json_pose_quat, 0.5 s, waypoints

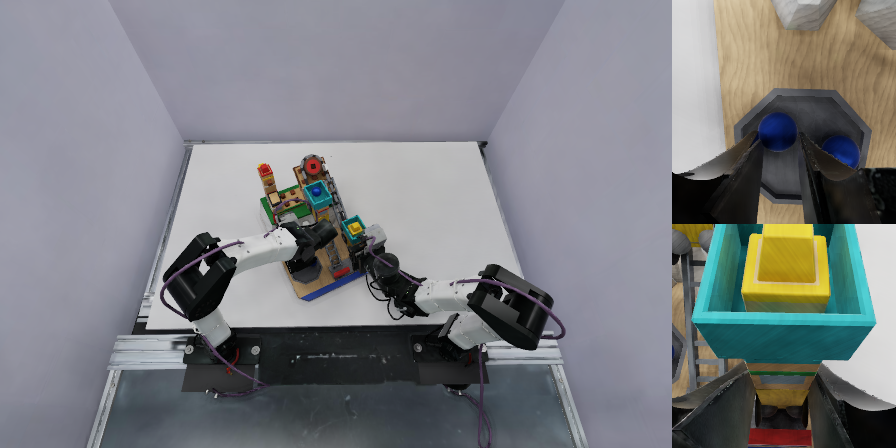R 264 -61 94, 88 44 -21, 45 -89 1, 31. L 241 114 31, 42 25 -87, 47 -88 -2, 26. Camera -173 14 950, 51 -2 -86, -1 -100 1
{"right": {"position": [0.264, -0.061, 0.094], "rotation": [0.141, -0.756, -0.181, -0.612], "gripper": 0.031}, "left": {"position": [0.241, 0.114, 0.031], "rotation": [0.072, -0.939, -0.234, -0.241], "gripper": 0.026}}

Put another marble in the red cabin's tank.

{"right": {"position": [0.264, -0.061, 0.095], "gripper": 0.017}, "left": {"position": [0.244, 0.172, 0.227], "rotation": [0.030, -0.924, -0.217, -0.312], "gripper": 0.012}}
